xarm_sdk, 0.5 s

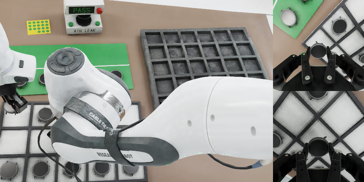R 329 49 68, -1 0 -100, 73 -69 -1, 46. L 412 221 75, 0 0 -100, -68 -73 0, 46. Camera 3 -1 858, 51 -15 -85, -4 -99 15
right.set_servo_cartesian([329.2, 49.1, 68.0, -179.7, 0.3, 46.7])
right.set_gripper_position(446)
left.set_servo_cartesian([411.5, 221.0, 74.9, 179.9, -0.2, -43.0])
left.set_gripper_position(446)

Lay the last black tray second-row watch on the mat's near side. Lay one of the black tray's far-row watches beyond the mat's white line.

right.set_servo_cartesian([402.5, 58.2, 98.2, -179.7, 0.2, 46.8])
right.set_gripper_position(61)
left.set_servo_cartesian([485.9, 227.2, 101.2, 180.0, -0.2, -43.0])
left.set_gripper_position(54)
